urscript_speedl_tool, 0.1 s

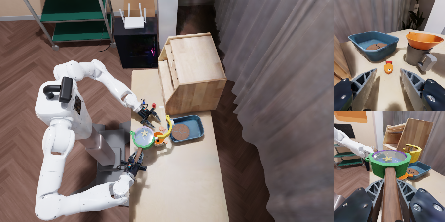R -152 1230 355, 23 36 90, 97 0 -25, 24. L -62 1391 616, 73 45 -51, -57 0 -82, 53. Camera 1431, 1 89 46, 100 -1 0

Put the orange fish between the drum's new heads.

speedl(in_tool([0.000, 0.000, 0.000, 0.00, 0.00, 0.00]), a=5) # right
rq_move(255) # right
speedl(in_tool([-0.002, -0.004, 0.001, 0.00, 0.00, 0.00]), a=5) # left
rq_move(95) # left
